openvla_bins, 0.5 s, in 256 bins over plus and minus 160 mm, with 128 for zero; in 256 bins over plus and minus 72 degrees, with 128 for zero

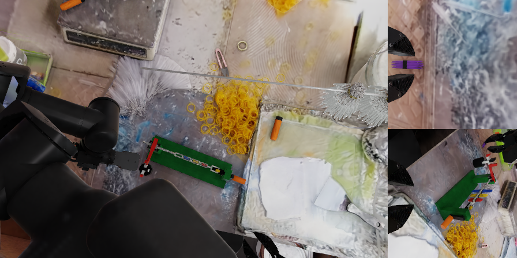R 163 312 1082, -48 -56 67, 81 -58 9, 29. L -336 79 1191, -36 8 93, -18 97 -15, 29. Camera 1229, 0 -16 -99

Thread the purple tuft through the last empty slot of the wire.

128 128 128 128 128 128 72 127 129 133 128 128 128 73
